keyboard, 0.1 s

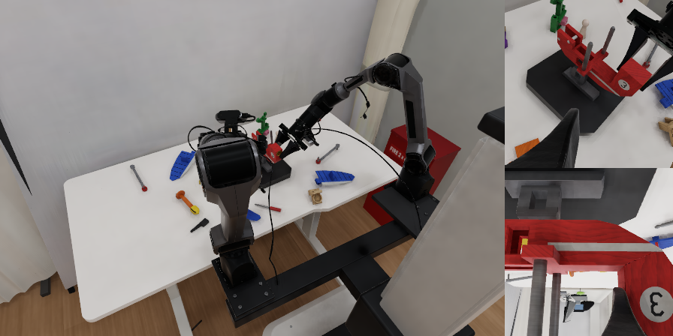R 95 696 835, -66 66 -36, 49 2 -87, 42. L -11 577 729, 39 56 73, 92 -23 -32, 100. Camera 840, 0 68 73, 100 0 0

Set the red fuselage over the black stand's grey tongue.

R> w1 k1 j1 x11
